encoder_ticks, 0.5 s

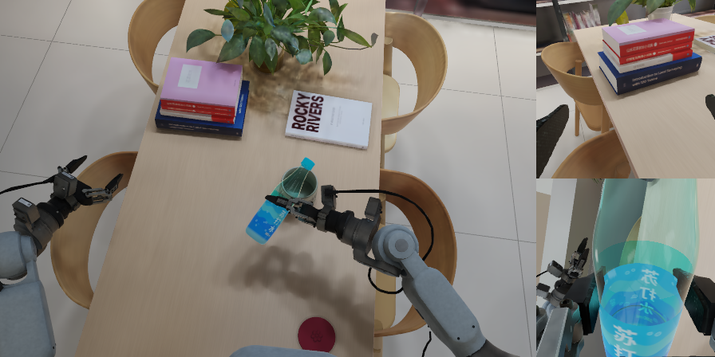R joints -29 44 -9 110 135 -32 21, 495 44 157, 34 90 -28, 17 -34 -92, 58. L joints 68 -48 -64 -97 -30 31 49, 544 460 161, 89 -36 -27, -37 -93 1, 100. Camera 33 30 1166, 46 3 -89, 11 -99 2
1713,2549,1942,3295,3582,1689,2282,58,2816,1501,1317,947,1701,2402,2603,100

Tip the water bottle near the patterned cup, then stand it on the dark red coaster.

1760,2555,1886,3276,3655,1734,2304,18,2816,1501,1317,947,1701,2402,2603,100
